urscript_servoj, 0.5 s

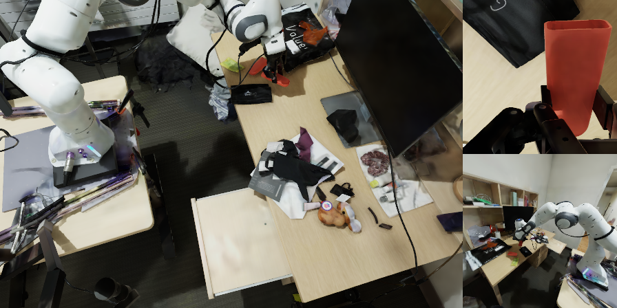R joints 34 55 -29 -87 14 144 62, 734 84 96, 17 -22 -96, 81 59 1, 40. Camera 308 -645 1024, 14 43 -89, 95 -30 0
servoj([0.5906, 0.9596, -0.5060, -1.5269, 0.2385, 2.5169, 1.0751])
rq_move(139)

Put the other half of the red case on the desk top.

servoj([0.5185, 1.3313, -0.4858, -0.9168, 0.2563, 2.2424, 1.2872])
rq_move(254)
